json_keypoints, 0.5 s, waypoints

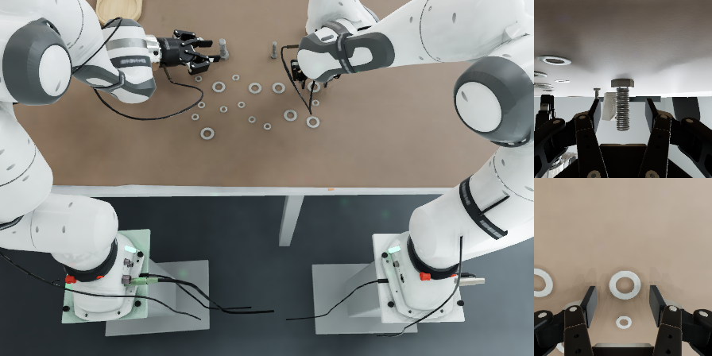R 448 -141 21, 0 0 -100, 7 -100 0, 58. L 544 138 38, 38 -83 -42, 91 41 0, 54. Camera -219 6 985, 37 -2 -93, 0 -100 2
{"right": {"points": [448.0, -141.3, 141.2, 445.1, -102.5, 21.1, 450.4, -180.4, 21.2]}, "left": {"points": [498.3, 237.1, 87.9, 577.5, 153.5, 37.9, 509.9, 122.7, 37.5]}}

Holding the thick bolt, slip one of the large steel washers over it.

{"right": {"points": [450.2, -144.0, 126.1, 447.7, -105.3, 6.0, 452.8, -183.5, 6.2]}, "left": {"points": [511.0, 210.8, 71.9, 589.7, 126.8, 21.5, 521.7, 96.3, 21.3]}}
